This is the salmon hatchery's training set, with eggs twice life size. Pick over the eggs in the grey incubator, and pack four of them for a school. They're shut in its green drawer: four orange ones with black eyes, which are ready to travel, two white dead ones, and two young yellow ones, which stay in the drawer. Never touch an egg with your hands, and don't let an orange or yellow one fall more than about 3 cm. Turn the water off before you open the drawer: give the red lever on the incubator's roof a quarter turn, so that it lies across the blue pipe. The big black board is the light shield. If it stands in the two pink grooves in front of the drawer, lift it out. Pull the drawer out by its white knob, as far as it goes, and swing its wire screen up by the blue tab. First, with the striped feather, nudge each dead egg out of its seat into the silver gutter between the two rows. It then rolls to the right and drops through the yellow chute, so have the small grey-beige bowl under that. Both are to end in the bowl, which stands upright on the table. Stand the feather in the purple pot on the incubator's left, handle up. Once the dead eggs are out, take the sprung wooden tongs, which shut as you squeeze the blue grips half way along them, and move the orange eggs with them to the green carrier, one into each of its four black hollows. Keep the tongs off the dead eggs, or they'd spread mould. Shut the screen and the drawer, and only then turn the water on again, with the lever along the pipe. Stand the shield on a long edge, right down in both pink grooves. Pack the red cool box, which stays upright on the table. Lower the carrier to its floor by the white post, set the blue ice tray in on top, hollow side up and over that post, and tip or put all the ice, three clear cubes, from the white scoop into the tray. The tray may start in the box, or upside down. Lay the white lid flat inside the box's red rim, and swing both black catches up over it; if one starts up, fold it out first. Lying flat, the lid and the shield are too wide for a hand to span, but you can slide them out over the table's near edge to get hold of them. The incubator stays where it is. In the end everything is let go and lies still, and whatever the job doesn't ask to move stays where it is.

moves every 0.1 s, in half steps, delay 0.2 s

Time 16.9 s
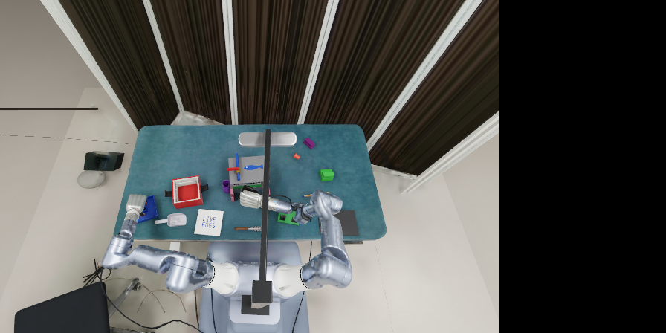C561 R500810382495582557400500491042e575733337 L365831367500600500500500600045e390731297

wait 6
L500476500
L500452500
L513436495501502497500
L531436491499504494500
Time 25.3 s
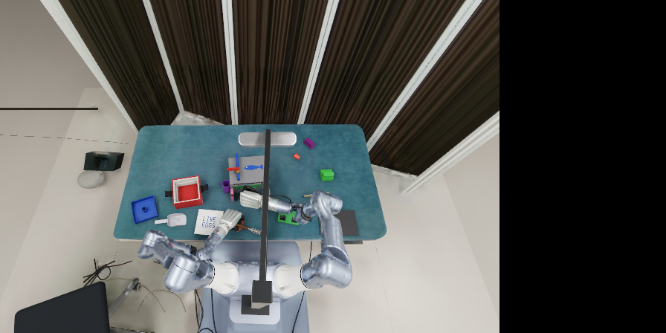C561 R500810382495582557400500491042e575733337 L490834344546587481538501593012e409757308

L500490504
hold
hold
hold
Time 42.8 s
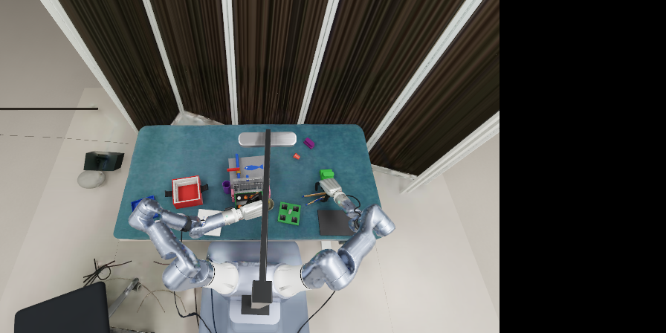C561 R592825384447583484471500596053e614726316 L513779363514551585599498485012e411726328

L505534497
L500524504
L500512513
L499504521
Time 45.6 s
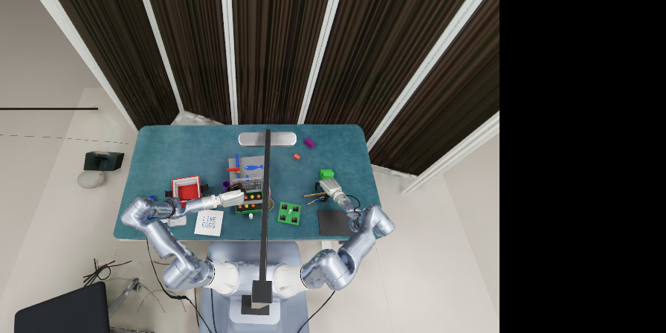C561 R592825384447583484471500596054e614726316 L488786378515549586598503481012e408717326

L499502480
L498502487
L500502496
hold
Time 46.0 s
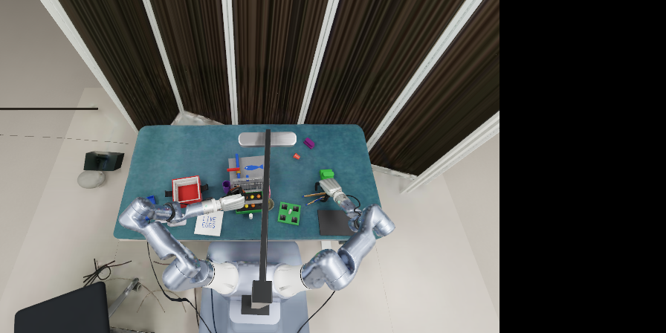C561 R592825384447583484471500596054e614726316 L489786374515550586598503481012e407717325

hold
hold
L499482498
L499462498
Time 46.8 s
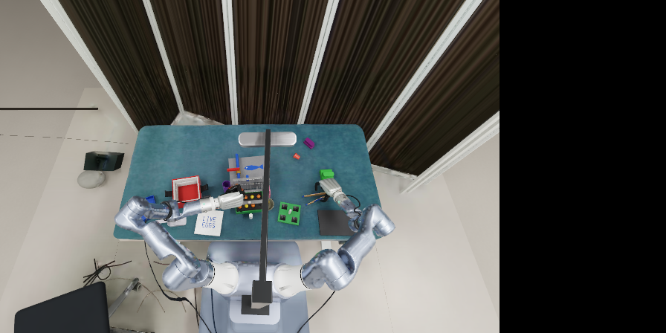C561 R592825384447583484471500596054e614726316 L485778376514549586598503482012e406712324

L426510567519502493492
L440516567522504482492
L469512536513504486492
L496502505504504494492
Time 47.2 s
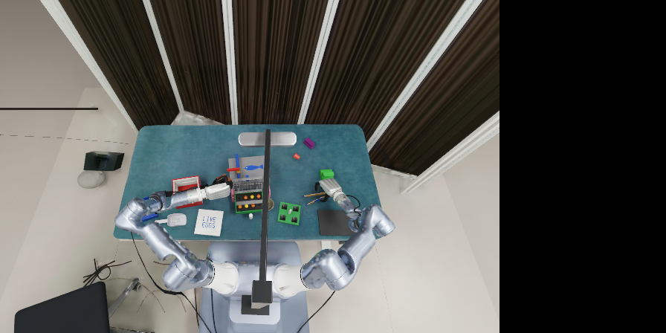C561 R592825384447583484471500596054e614726316 L470779390517538591598501481012e406717324

L503496496
L500500500
hold
hold
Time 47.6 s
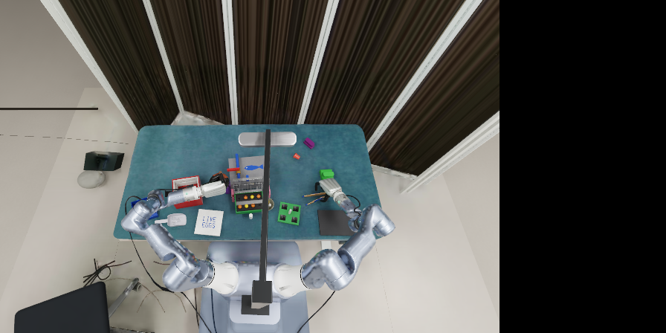C561 R592825384447583484471500596054e614726316 L469780391519536591598499480012e406725324

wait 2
L502516499
L503534501
L502548499
L502548499
L503550501
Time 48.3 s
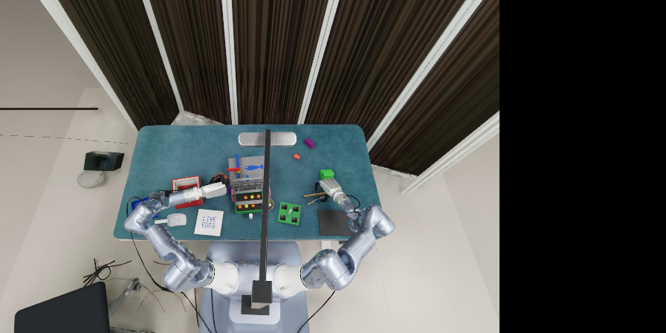C561 R592825384447583484471500596054e614726316 L469785391519536591598499480012e408730325

L504550503
L505548502
L504544500
L502526499
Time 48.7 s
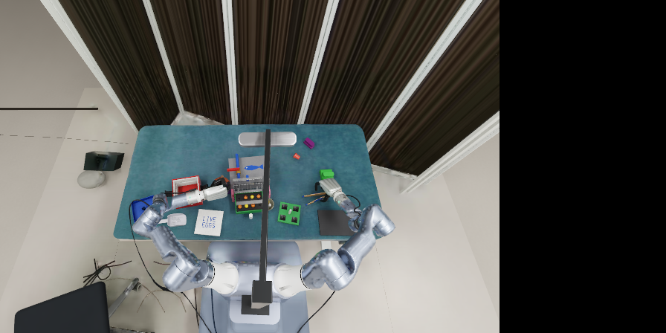C561 R592825384447583484471500596054e614726316 L470795392519536591598499480012e411740324

L501510497
L500500500500500500515
L500500500500498500515
L500500500500498500512
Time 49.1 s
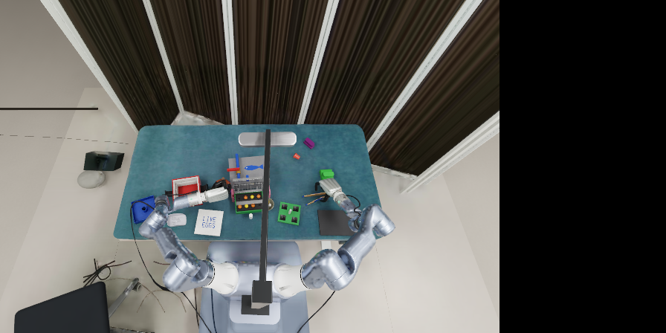C561 R592825384447583484471500596054e614726316 L470798392520536591598499479012e414745324

L498502501500500500505
hold
hold
hold
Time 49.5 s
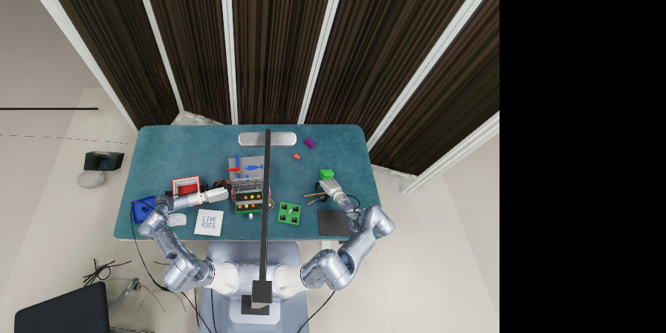C561 R592825384447583484471500596054e614726316 L470798392519536591598499480017e414745324

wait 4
R496516500
R490532498
R488540495
R490538494
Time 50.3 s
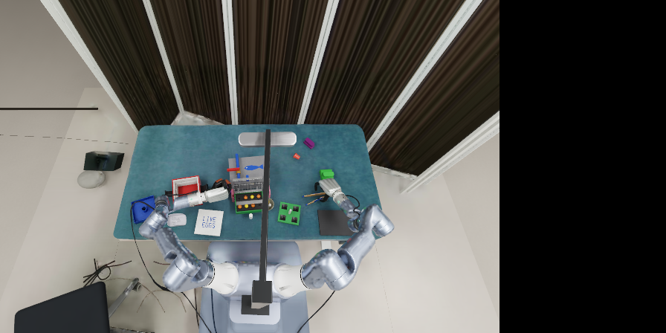C561 R591827384447583484471500596054e613728316 L470798392519536591598499480017e414745324

R496522497500500500474
R499508498500500500474
R503500501500502500488
hold
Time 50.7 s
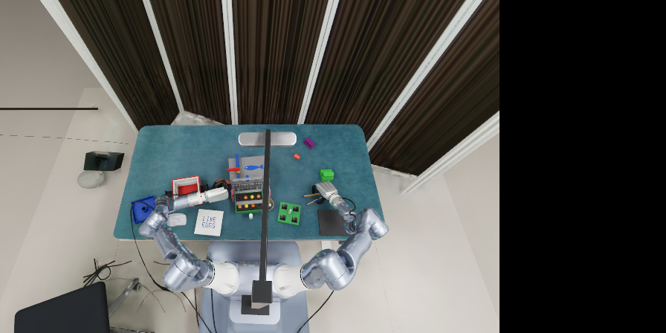C561 R590832383447583483470500596031e612733316 L470798392519536591598499480017e414745324

hold
hold
hold
hold
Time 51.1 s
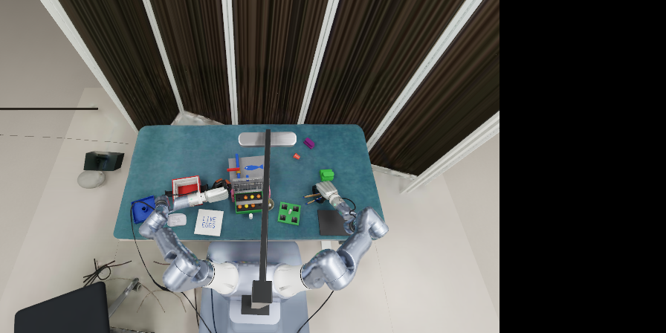C561 R590832383447583484471500596031e613731316 L470798392519536591598499480017e412743323

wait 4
R500476500 L490484485
R500454500 L480468470
R479434502503506489500 L466464464495490491500
R454428499506510477500 L462470461490482480500
R411432489505516479500 L444474448484470468505
R395440488507518478500 L428470438481462458500
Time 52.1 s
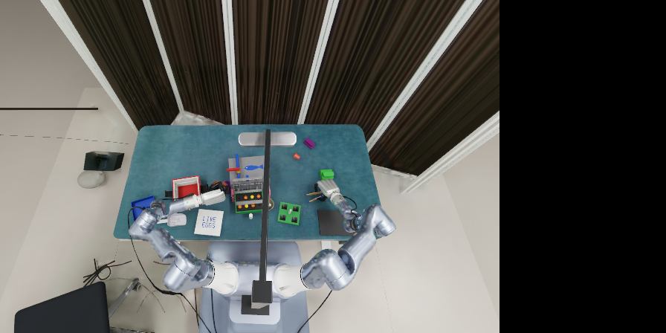C561 R588822383457590488475501597031e612723318 L465792384517537591598491485017e405738318

R382448484507518478500 L415476431479458455507
R380454485506516477500 L414478432481458454507
R379458483505514475500 L413482430481458454509
R380458485507514474500 L413482430481458454508
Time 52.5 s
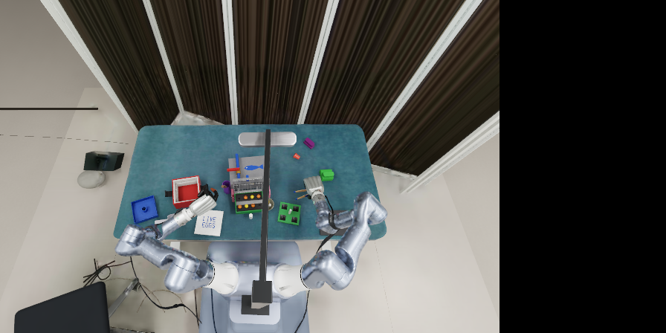C561 R569811381476597498488499599031e600720328 L450787371505547588591461515022e396739304

R380460485509514473500 L414484429478458453509
R381464487509514473500 L414484427478458453507
R384466488509516473500 L412484428481458454509
R385470487510516470500 L412486428482458455507
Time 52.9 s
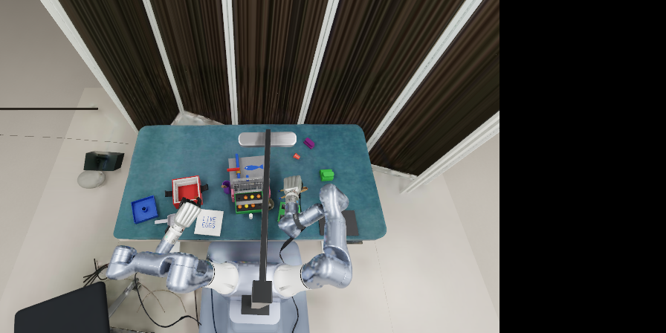C561 R548803379497600504498496600031e571727337 L433783357498559581564439546029e391740286

R393480487508514471500 L412484428479458455506
R399488487509514473500 L412484428479458455500
R442494492506508486500 L413484430480458456500
R478500496e462492483 L414486432481460458500e502442429
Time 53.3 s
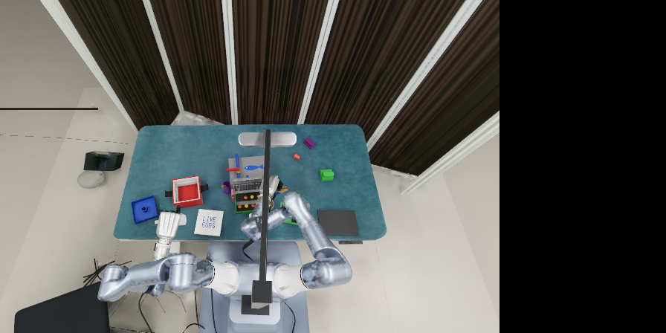C561 R527798377519598508507490599031e543732334 L415780342498571571525432569034e389735271

Re487486497 L448492459488476477500e502460452
R497494504 L479498486495492496500
R499496503
hold
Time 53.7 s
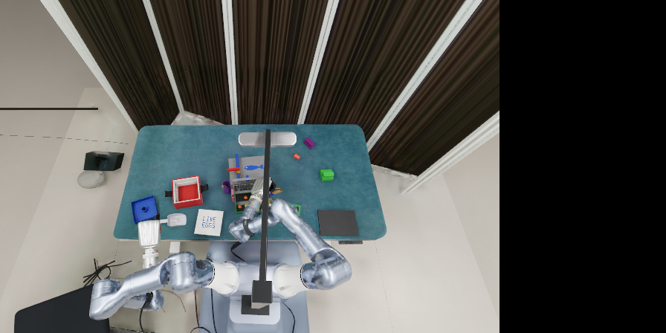C561 R524798376520598509508490599031e534733330 L405778334500577564500436577034e389728262

hold
R497514499
R499530498
R498538496
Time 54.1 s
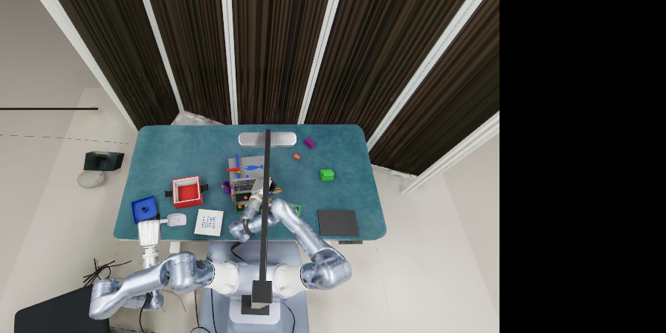C561 R524798376520597509508489599031e534734329 L404778334500576564500436576034e389728262

R501534497
R500520500500500500479e488504490
R500508500500500500479e491496496
R498498501502500499492
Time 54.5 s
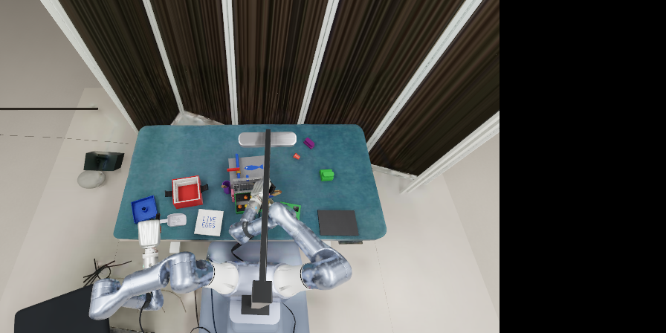C561 R524805375520598509508490599022e533737327 L404778334500577564500436577034e389728262

R498498501502500499493
R498498501500500500493
R500498500500500500493
hold
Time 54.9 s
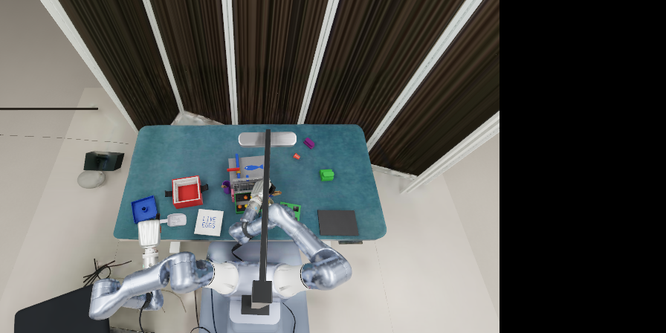C561 R524805376520597509508489599021e532736327 L404778334500577564500436577034e389728262

hold
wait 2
R500482500
R498464501
R503458501
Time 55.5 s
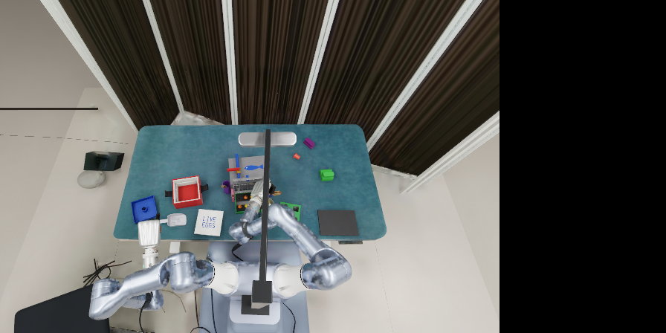C561 R524804375520598509508489599021e532735328 L404778334500577564500436577034e389728262

R509462500498500501490
R543480492495500503490
R572496488491500505490e557462536
R593522484489500501490e563478531
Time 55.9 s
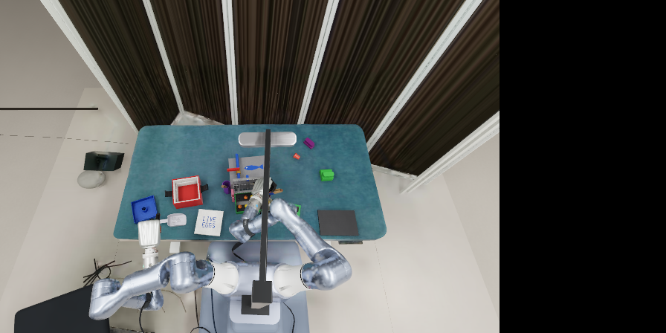C561 R527797375518598508508490599021e537730331 L404778334500577564500436577034e389728262

R593536484490498498490
R589554481490498498490
R588560482492500497490
R580560481491500496490
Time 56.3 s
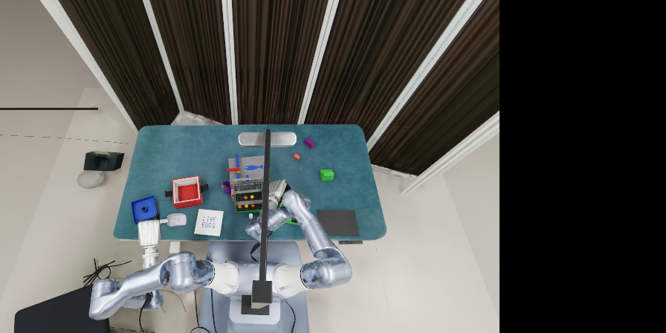C561 R545803372517598502508497600021e548729336 L404778334500577564500436577034e389728262

R572556483491500496490
R540534491
R515512495
hold
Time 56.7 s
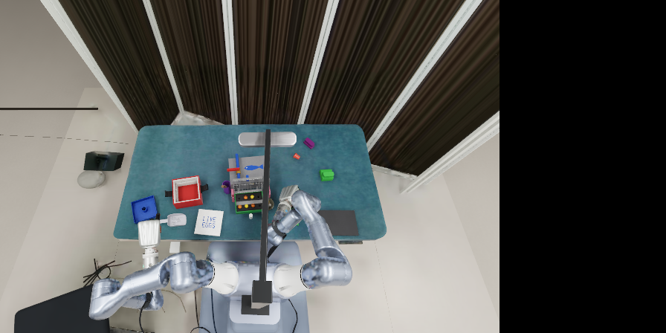C561 R559813369520598497509501600021e556733337 L404778334500577564500436577034e389728262

hold
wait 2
R500518500
R500534500
R501536497
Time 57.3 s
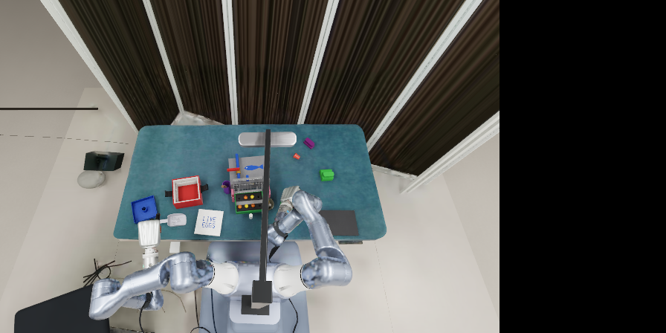C561 R558814369519598497508501600021e557734337 L404778334500577564500436577034e389728262

R499530498
R500516500
R500506500
R501500502502500499520
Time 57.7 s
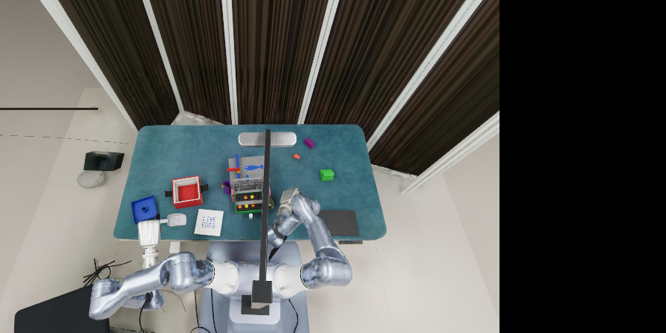C561 R558820369519598497508502600021e556738336 L404778334500577564500436577034e389728262

R501500502502500499520
R500500500500500500512
hold
hold
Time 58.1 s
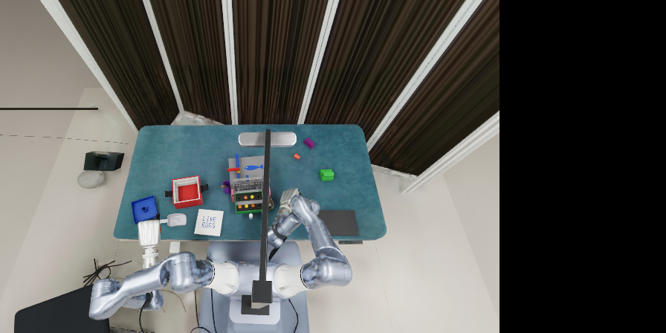C561 R558820369520598497508501600031e556738335 L404778334500577564500436577034e389728262

hold
hold
hold
hold
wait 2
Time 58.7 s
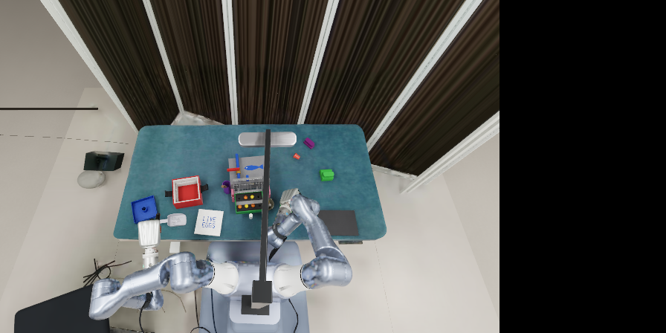C561 R558820369520598497508501600031e556738336 L404778334500577564500436577034e389728262

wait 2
R500482500
R500462500
R495454503502494499500
R490458503504486498500
R477458503503474496500
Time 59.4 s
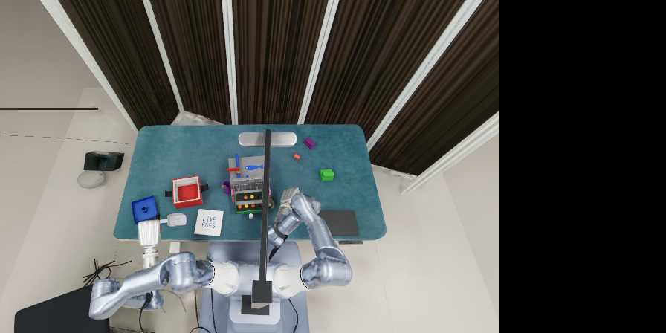C561 R558815369520598497507501600031e556734337 L404778334500577564500436577034e389728262

R469456505504466494500
R458458506504462491500
R453462504504460491500
R445466503504460494500
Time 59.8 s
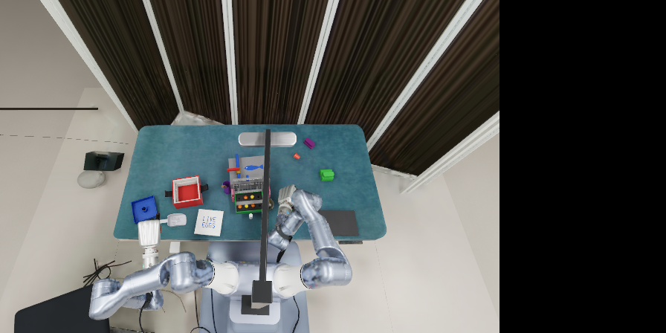C561 R552807369523597504486500599031e555728338 L404778334500577564500436577034e389728262

R444468504504462494500e464466496
R440472506505462493500e461466495
R438474507504460491500
R437478505504460491500
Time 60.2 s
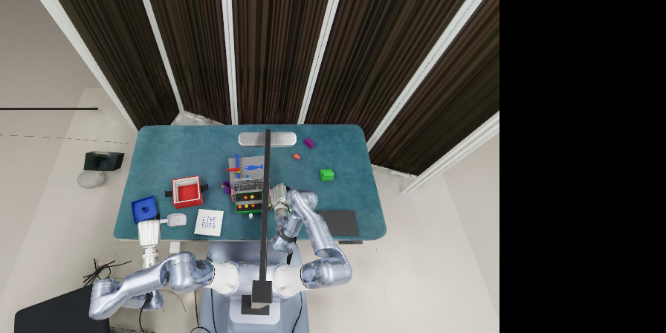C561 R541800370525596513460498592031e549723337 L404778334500577564500436577034e389728262

R437478505505462493500
R436484506505462493500
R437486508504462491500
R437490508506462490500
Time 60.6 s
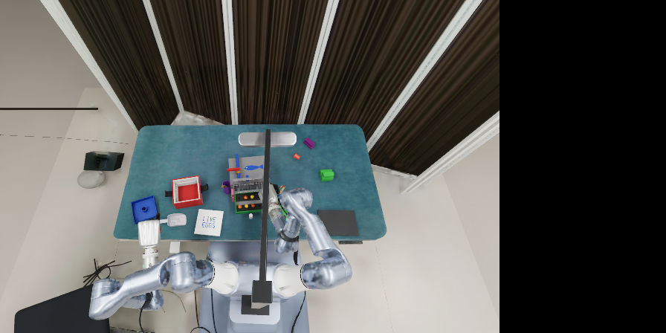C561 R528797371524594523436498577031e544717336 L404778334500577564500436577034e389728262

R437492508508462489500
R437498508508464489500
R437502508510464488500
R462500506508478494500
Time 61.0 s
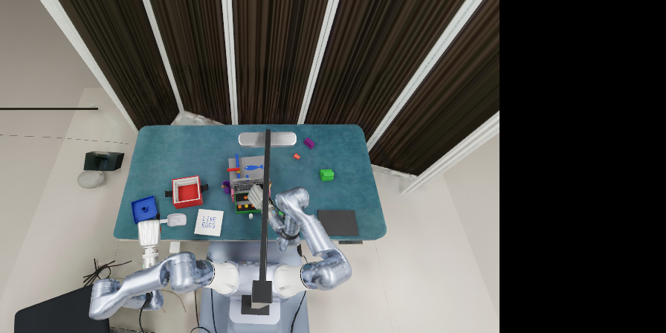C561 R515796372524591533418500558032e540714334 L404778334500577564500436577034e389728262

R487502502504492498500
hold
hold
hold
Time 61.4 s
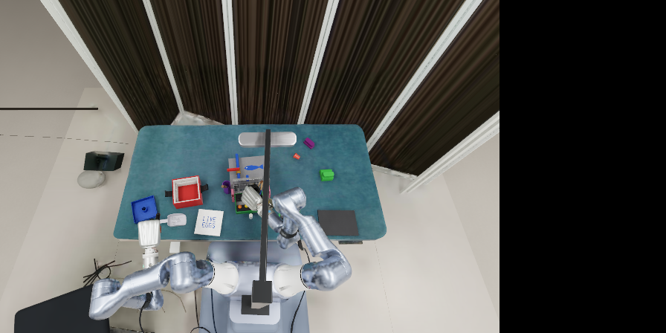C561 R510796373523590538413501550032e538714333 L404778334500577564500436577034e389728262

hold
R498516501
R498532501
R502536499
R502530499
R500516500499500498476
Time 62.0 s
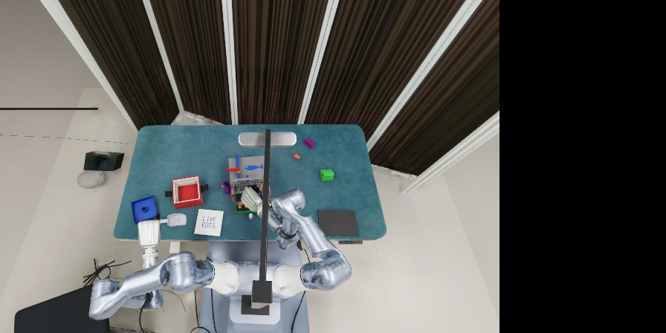C561 R510800373523590538413501550032e538717333 L404778334500577564500436577034e389728262

R500506500497500499476
R500500500500500500488
R500500500500500500493
R499500498500500500493
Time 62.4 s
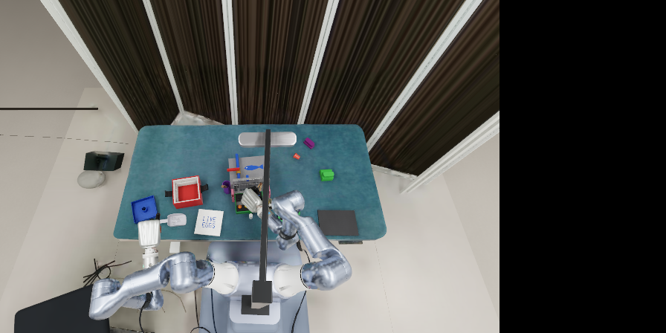C561 R510802373523590538413501550021e538720333 L404778334500577564500436577034e389728262

R500500500500500500493
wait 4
R500482500
R500464500
R504454500500494500490
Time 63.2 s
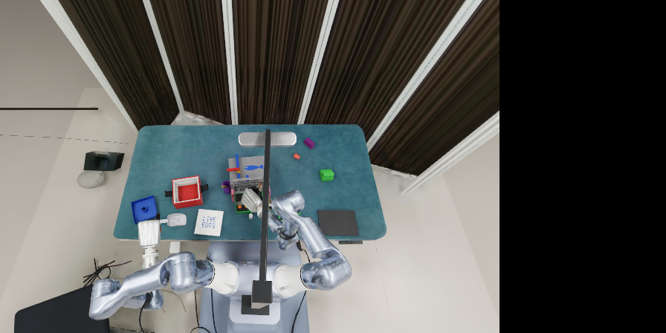C561 R510802373523590537413502550021e538718333 L404778334500577564500436577035e389728262

R512458496500490500490
R542474490498478501490
R564488485498468501490
R594516486498468496490
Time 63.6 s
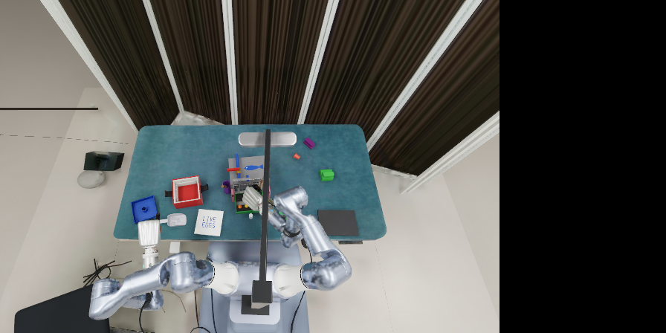C561 R511794371517591539409500540021e543713335 L404778334500577564500436577035e389728262

R597532484499466498490
R598550481501468497490
R593560480504470498490
R583566478504470498490e598576495
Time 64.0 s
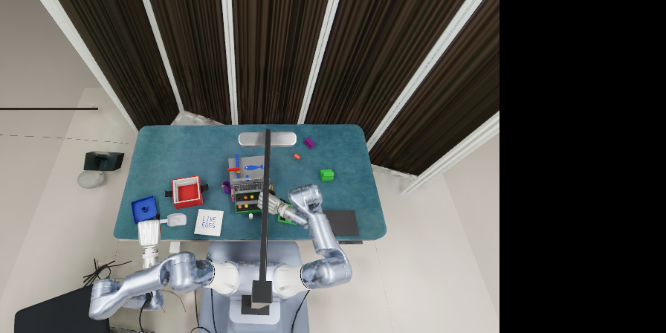C561 R530799367508591541402501518021e557720338 L404778334500577564500436577035e389728262

R579566480506470499490e600570485
R549540491504484498490
R517512498
R498498501
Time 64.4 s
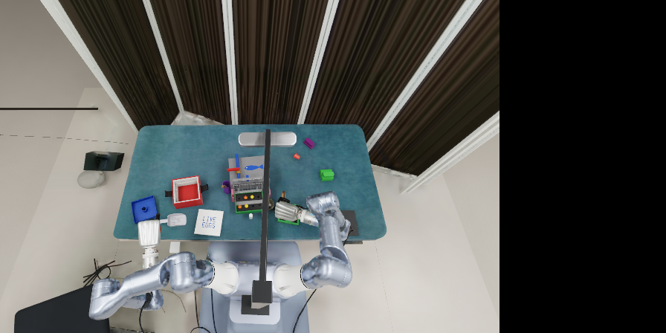C561 R544811363502590544400502500021e572731338 L404778334500577564500436577035e389728262

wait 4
R497514499
R497532499
R499536498
R500530500
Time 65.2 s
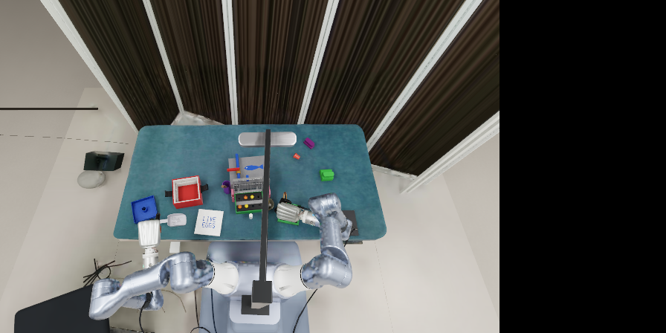C561 R544814363501590544400501499021e573734337 L404778334500577564500436577035e389728262

R500516500
R502508499
R500502500500500500520
R500500500500500500520
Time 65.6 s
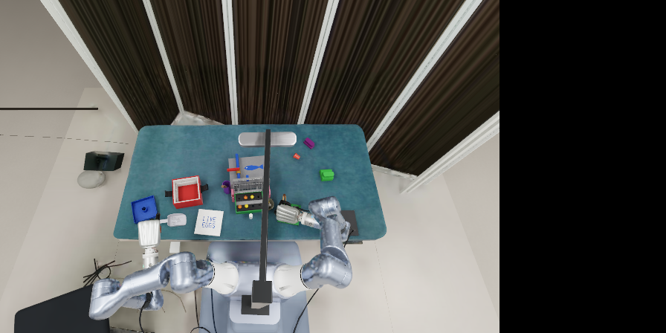C561 R544817363501590544400502499021e574738336 L404778334500577564500436577035e389728262

R500500500500500500511
hold
hold
hold
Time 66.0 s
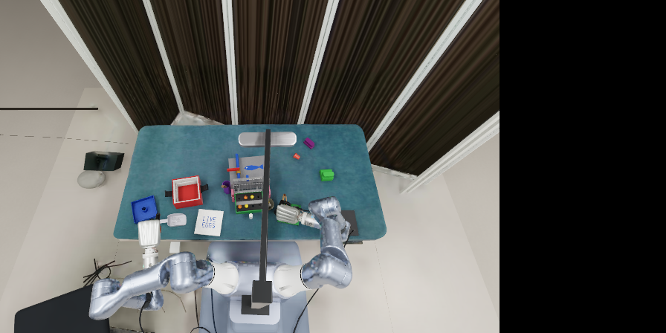C561 R544817363501590544400502499031e574737336 L404778334500577564500436577035e389728262

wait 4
R500482500
R500464500
R495452503503504501500
R491454505502508499500
R465444515504518498500
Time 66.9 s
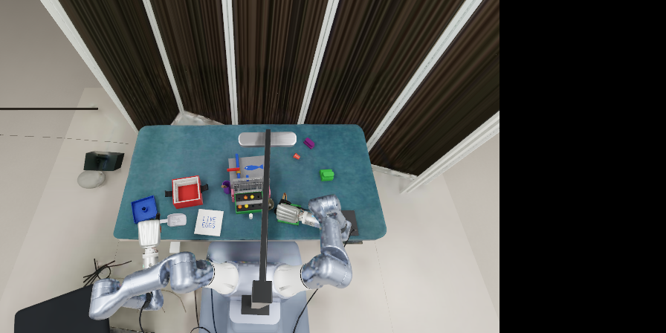C561 R543812363501589545400502500031e572733337 L404778334500577564500436577035e389728262

R442430527508526498500e454424515
R419436530506530499500e441424508
R412446534504530498500
R404460531504526500500
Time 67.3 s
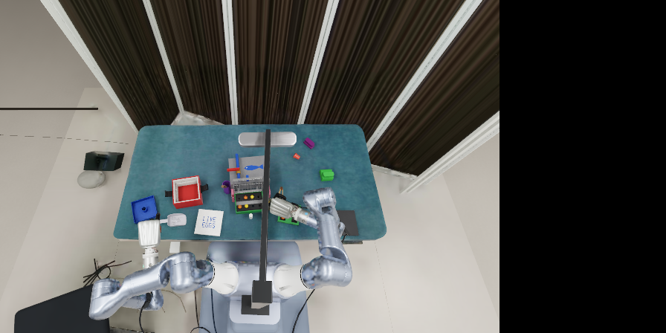C561 R534800369511587548402503517031e563722339 L404778334500577564500436577035e389728262

R405472529504524500500
R401488526506526499500
R396494526509524500500
R396504521509522500500
